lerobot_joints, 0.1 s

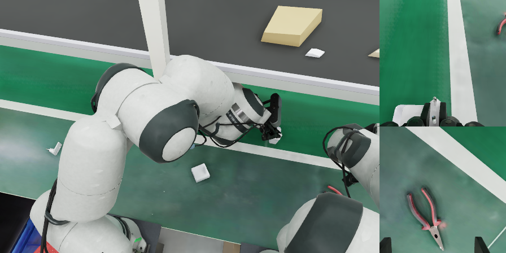R joints -61 -22 35 -159 4 146 -68, 330 -481 174, 0 -19 -98, 59 -79 16, 89. L joints -24 35 -17 -111 -76 152 122, 485 -240 84, -2 -72 -69, -100 1 2, 14. Camera 5 15 950, 46 9 -89, 20 -98 0
{"right_j1.pos": -61.5, "right_j2.pos": -22.2, "right_j3.pos": 34.8, "right_j4.pos": -159.5, "right_j5.pos": 4.0, "right_j6.pos": 145.9, "right_j7.pos": -68.1, "right_grip.pos": 99, "left_j1.pos": -23.7, "left_j2.pos": 35.1, "left_j3.pos": -17.1, "left_j4.pos": -110.8, "left_j5.pos": -76.3, "left_j6.pos": 152.0, "left_j7.pos": 121.8, "left_grip.pos": 15}

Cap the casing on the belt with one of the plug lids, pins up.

{"right_j1.pos": -61.5, "right_j2.pos": -22.2, "right_j3.pos": 34.8, "right_j4.pos": -159.5, "right_j5.pos": 4.0, "right_j6.pos": 145.9, "right_j7.pos": -68.1, "right_grip.pos": 99, "left_j1.pos": -24.2, "left_j2.pos": 37.3, "left_j3.pos": -17.0, "left_j4.pos": -108.5, "left_j5.pos": -76.5, "left_j6.pos": 153.8, "left_j7.pos": 122.4, "left_grip.pos": 0}
